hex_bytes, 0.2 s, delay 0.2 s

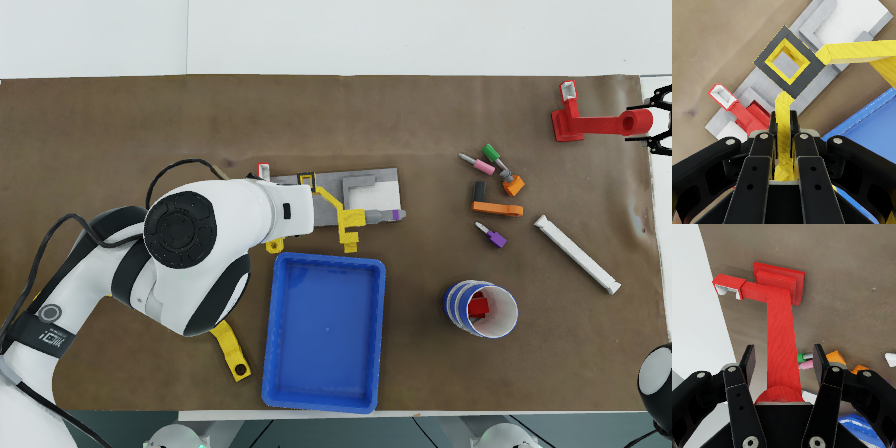R 602 716 291, -53 82 22, 12 33 -94, 58. L -91 656 119, 15 96 25, 73 6 -68, 11. Camera 858, 0 99 12, 100 0 0

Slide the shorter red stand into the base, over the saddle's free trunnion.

80180283E7FC808816555800800800800800800FFA
